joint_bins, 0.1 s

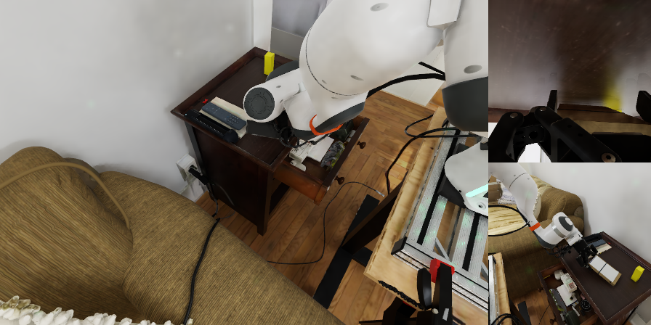R joints 63 67 -47 -121 -23 164 124, 571 -22 25, 30 -70 -65, 92 39 1, 81. Camera 235 540 587, 38 -43 -82, -78 -63 -4

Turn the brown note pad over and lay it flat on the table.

125 127 130 129 128 128 127 115
